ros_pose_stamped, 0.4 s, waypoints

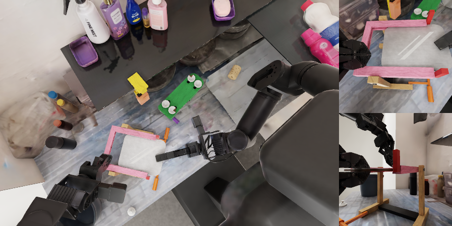R 208 190 164, 34 94 2, 1 2 -100, 5. L 318 350 191, 29 -30 -91, -63 66 -42, 0. Camera 188 155 950, 18 -12 -98, -56 -83 0
right_pose: {position: {x: 0.2077, y: 0.1903, z: 0.1640}, orientation: {x: -0.690, y: 0.121, z: -0.125, w: 0.702}}
right_gripper: {position: 0.0051}
left_pose: {position: {x: 0.3176, y: 0.3497, z: 0.1910}, orientation: {x: -0.363, y: 0.906, z: -0.200, w: 0.083}}
left_gripper: {position: 0.0000}

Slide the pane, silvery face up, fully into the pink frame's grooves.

right_pose: {position: {x: 0.2217, y: 0.2026, z: 0.1649}, orientation: {x: -0.691, y: 0.119, z: -0.126, w: 0.701}}
right_gripper: {position: 0.0000}
left_pose: {position: {x: 0.3177, y: 0.3496, z: 0.1910}, orientation: {x: -0.363, y: 0.906, z: -0.203, w: 0.083}}
